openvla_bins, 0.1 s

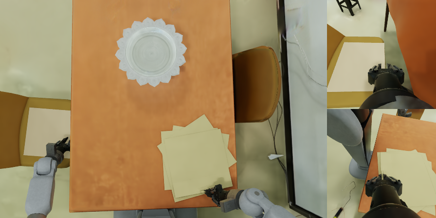R 196 388 1240, -47 13 88, -18 -98 5, 8. L -535 167 1513, 5 -38 93, 100 7 -2, 28. Camera 1301, 3 -10 -99

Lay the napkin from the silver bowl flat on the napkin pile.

128 128 128 128 128 128 68 128 126 133 128 128 128 68
